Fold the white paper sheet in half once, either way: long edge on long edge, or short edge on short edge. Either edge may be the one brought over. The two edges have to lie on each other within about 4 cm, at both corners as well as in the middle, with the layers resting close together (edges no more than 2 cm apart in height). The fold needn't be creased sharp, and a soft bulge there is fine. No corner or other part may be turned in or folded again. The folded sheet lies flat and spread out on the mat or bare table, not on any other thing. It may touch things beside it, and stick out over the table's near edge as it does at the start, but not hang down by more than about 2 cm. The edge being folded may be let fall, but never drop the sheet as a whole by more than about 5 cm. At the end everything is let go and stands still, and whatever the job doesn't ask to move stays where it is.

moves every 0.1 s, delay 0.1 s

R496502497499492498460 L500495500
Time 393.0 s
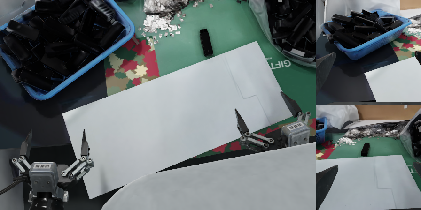C574 R548708312467533588594501535102e604644168 L450698300498526597600501501102e457646140

R491505493498485496460 L500491500
R492506493498483495460 L500488500e477490499
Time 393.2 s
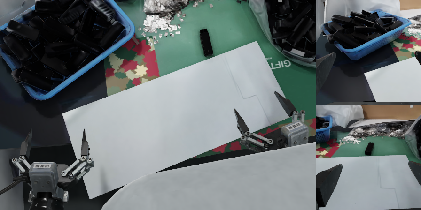C574 R546708311461535585591500542082e607644170 L450697300498526597600501501102e456646140

R493507492498483495460 L500488500e472489499
R493507492498482495468 L504488500
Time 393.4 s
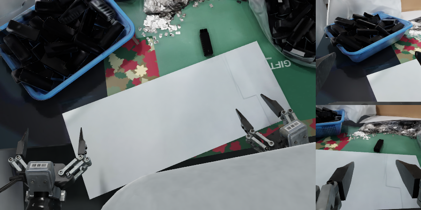C574 R544709309451537579585498553054e614642174 L449694300498526597600502502102e453644139

R493508493498482495481 L502488500
R493507494499482495494 L501492500
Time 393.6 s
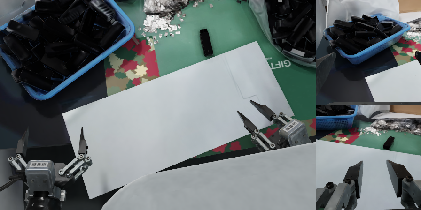C574 R543710307442540571577496564032e621641179 L450692300498526597600501501102e450643139

R493506494499483495500 L500497500e487496501
R493507494498483495500 Le486497502
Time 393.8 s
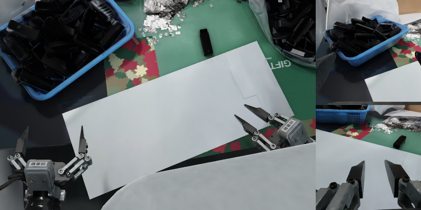C574 R541712305435543563567495574029e627641185 L449691300498526597600501502102e449642139

R492506494498482495500 L502500500
R493506494499482495500
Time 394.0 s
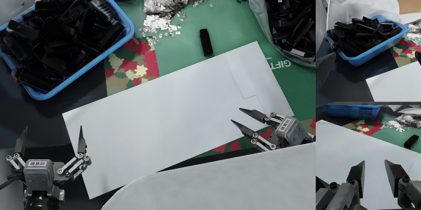C574 R539713303429546553557494582029e632640191 L449691300498526597600502502102e447641139

R493506494499483495500
R493507495498483495500
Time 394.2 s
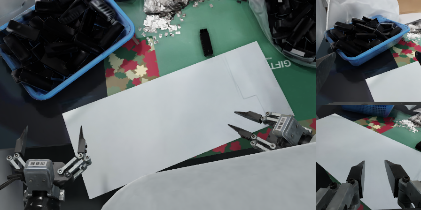C574 R537714301424549543545493589029e637640198 L449691300498526597600502501102e447641139

R492506495498482495500
R492506494498482495500
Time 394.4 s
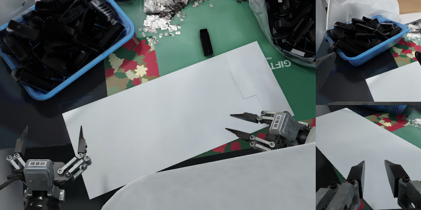C574 R536715300421552532533493594029e641640207 L449691300498526597600502501102e447641139

R492506493498483496500 Le494498501
R491507493498483496500 Le494498501
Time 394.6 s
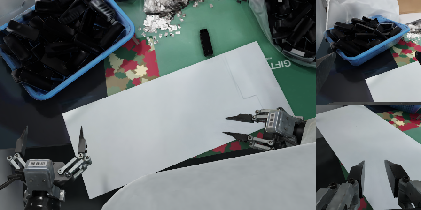C574 R534716298419555521520493598029e644640216 L449691300498526597600501502102e446641139

R491507493498482495500
R492506494499482495500
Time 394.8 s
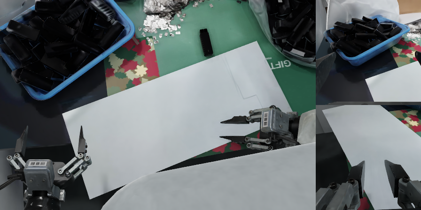C574 R532718296419558509507494600029e646641225 L449691300498526597600501501102e445641140

R492506494499482496500
R493507495499484496500
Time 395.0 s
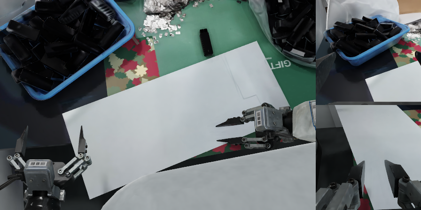C574 R531719295421561498494495600029e647642234 L449691300498526597600501501102e445641140

R494505498499487496500
R494504498499489497500
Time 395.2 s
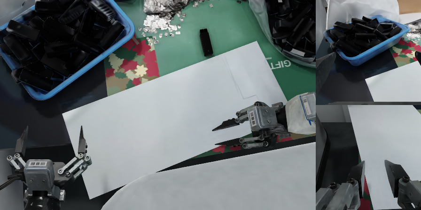C574 R529720293423563488482497598029e646646240 L450691300498526597600501501102e445641139

R496502500500494499500
R497502500499495499500
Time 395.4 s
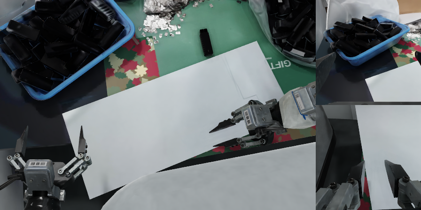C574 R528720293425564483476497597029e644649243 L450691300498526597600501501102e445641139

R496504496499492497500
R495504497499491497500
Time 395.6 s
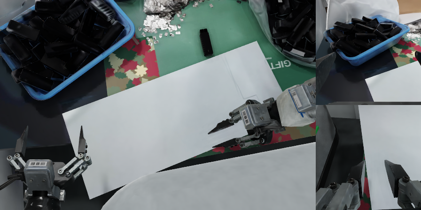C574 R528721292427565479471499596029e643652245 L450691300498526597600501501102e445641139

R495502498499492498500
R498501501500496499500
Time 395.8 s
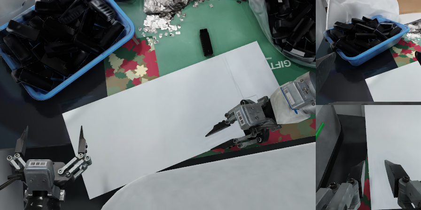C574 R527722291430566474465500594029e641655248 L450691300498526597600501501102e445641139

hold
hold
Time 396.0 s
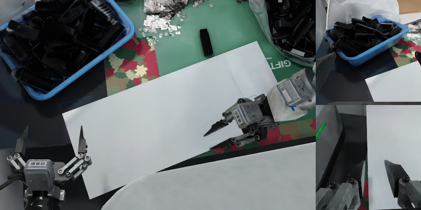C574 R526721291431567472463500593029e640656249 L450691300498526597600501501102e445641139

hold
R501509498
R501515496
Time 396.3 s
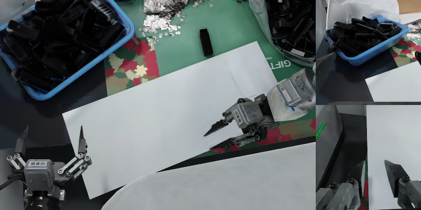C574 R526722291431567472463500593029e640656249 L450691300498526597600501501102e445641139

R500516494
R500513495
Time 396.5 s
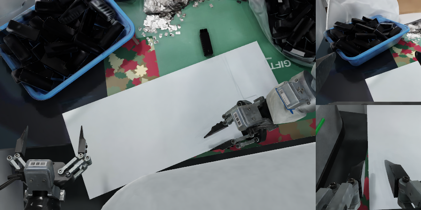C574 R527725291431567472462500593029e640657249 L450691300498526597600501501102e445641139

R500509496
R500508498e501498501
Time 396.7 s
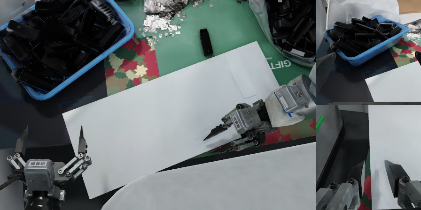C574 R527727290431567472462500593029e639657248 L450691300498526597600501501102e445641139

R500508499e501498502
R501508500
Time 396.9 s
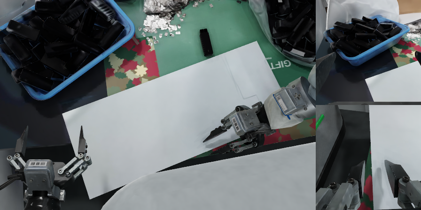C574 R527729289431567472462500593029e639657248 L450691300498526597600501501102e445641139

R500507500
R499507500
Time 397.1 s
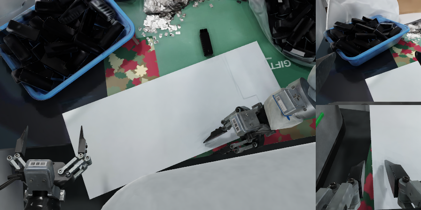C574 R527730289431567472462500593029e639657249 L450691300498526597600501501102e445641139

R499504500500500500471
R500501501500500500471
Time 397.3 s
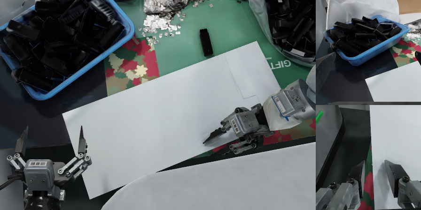C574 R527732289431567472462500593024e639658249 L450691300498526597600501501102e445641139

R500500501500500500482
R500500500500500500492
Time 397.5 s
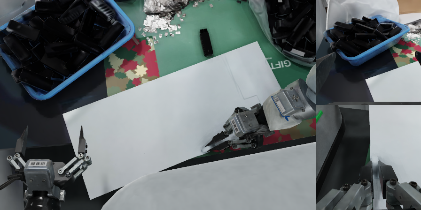C574 R527732289431567472462500593009e639658249 L450691300498526597600501501102e445641139

R500500500500500501492
R499500500500500501492
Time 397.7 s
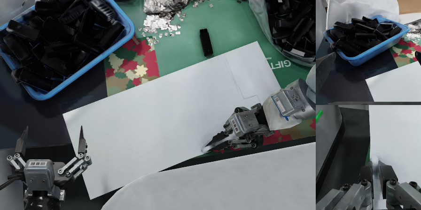C574 R527732290431567472462500593009e639658249 L450691300498526597600501501102e445641139

hold
hold
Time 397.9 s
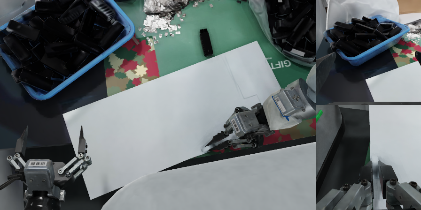C574 R527732290431567472462500593009e639658249 L450691300498526597600501501102e445641139

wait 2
R499485503
R498470507
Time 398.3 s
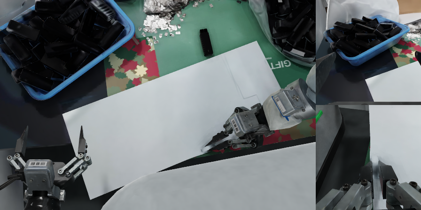C574 R527731289431566472462500593009e639658249 L450691300498526597600501501102e445641139

R494459518499500499492
R490456527498500498492
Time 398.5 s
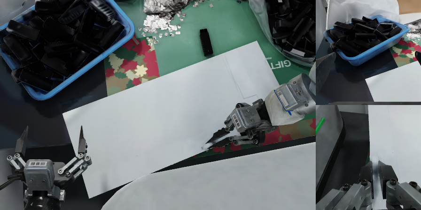C574 R526725291431566471463502593009e639657251 L450691300498526597600501501102e445641139

R486457536496500498492
R484461540494500498492e482506552
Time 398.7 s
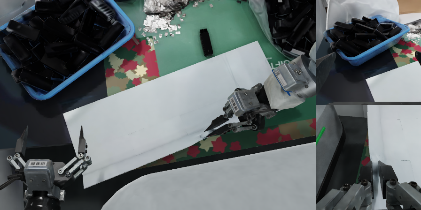C574 R524716296432567469463506593009e637658257 L450691300498526597600501501102e445641139

R485476541494500498492e482501552
R488490539495500497492
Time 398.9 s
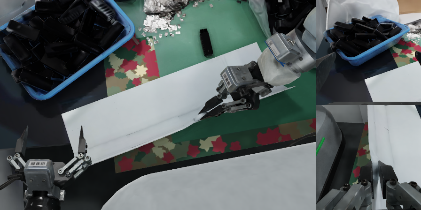C574 R520709304433566466463511592009e633660266 L450691300498526597600501501102e445641139

R488495535494500497492
R489503535494500497492e480497539
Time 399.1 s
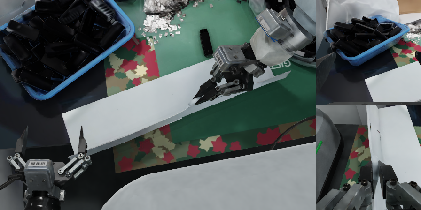C574 R518707311435566462463516592009e628661275 L450691300498526597600501501102e445641139

R490511535494501497492e480493538
R492516531494501497492
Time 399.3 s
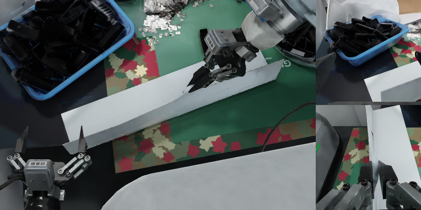C574 R515707317436565459463520591009e623661282 L450691300498526597600501501102e445641139

R493519525494500498492
R495522522495500498492e483494524
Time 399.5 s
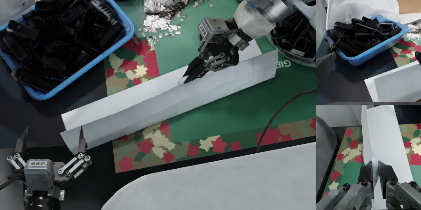C574 R513711322437564457463525590009e619661288 L450691300498526597600501501102e445641139

R496521518496501497492e488490522
R498517515497501497492
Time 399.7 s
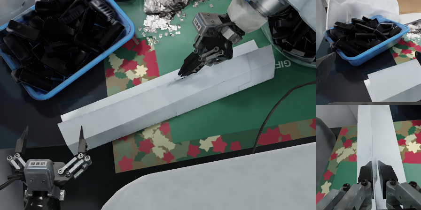C574 R511715326438563454464528589009e615661292 L450691300498526597600501501102e445641139

R499510508
R500509506498500499492e497490511
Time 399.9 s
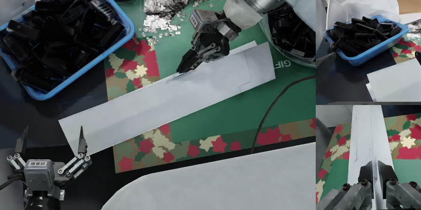C574 R511718328438564454465530589009e613659295 L450691300498526597600501501102e445641139

R499509506e498486513
R501510507
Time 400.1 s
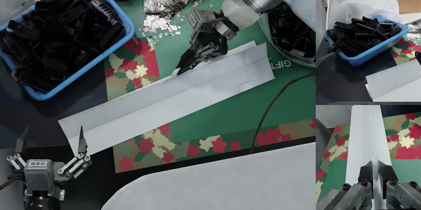C574 R510719329438563453465532588009e612658297 L450691300498526597600501501102e445641139

R501508505499500499492
R499506504
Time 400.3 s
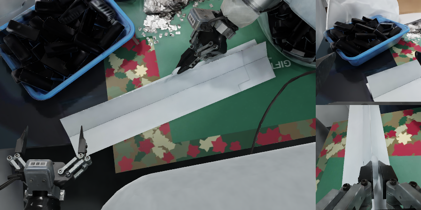C574 R510721330439563452465532588009e612657298 L450691300498526597600501501102e445641139

R499506504499500499492e497488511
R499506504e498485513
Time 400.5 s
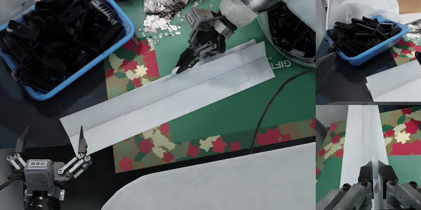C574 R510722331439563452465533588009e611656300 L450691300498526597600501501102e445641139

R502506504
R502503503
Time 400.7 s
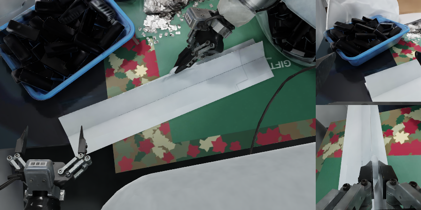C574 R509723331439563451465534587009e610654302 L450691300498526597600501501102e445641139

hold
hold
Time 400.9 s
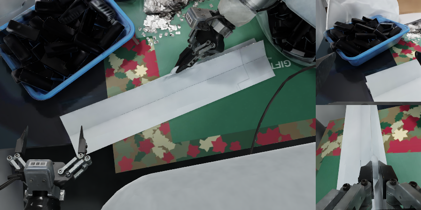C574 R510724332439563452465534587009e610653302 L450691300498526597600501501102e445641139

hold
hold
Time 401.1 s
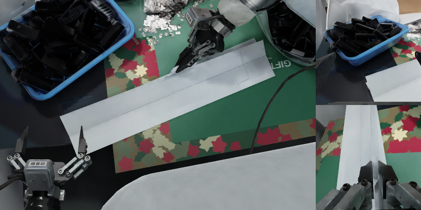C574 R510724332439563452465534588009e610653302 L450691300498526597600501501102e445641139

hold
hold
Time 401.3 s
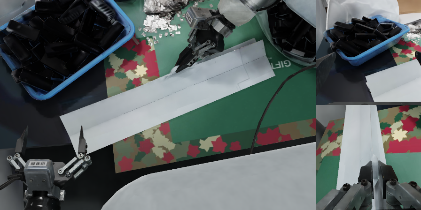C574 R510724332439563452465534588009e610653302 L450691300498526597600501501102e445641139

hold
hold
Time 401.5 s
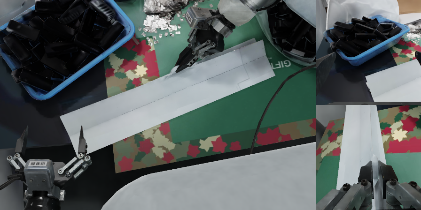C574 R510724332439563452465534588009e610653302 L450691300498526597600501501102e445641139

hold
R500500500499500500532
R500500500499500500532
